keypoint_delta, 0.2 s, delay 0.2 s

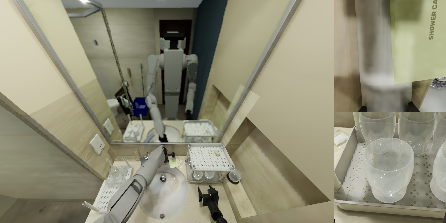R 270 872 201, -8 40 91, 100 1 8, 84. L -23 970 439, 12 99 6, 18 3 -98, 30. Base. Camera 983, 0 61 79, 100 0 0

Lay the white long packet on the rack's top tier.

R500500500495500500504500501 L505496502499501530510494510 B500500500
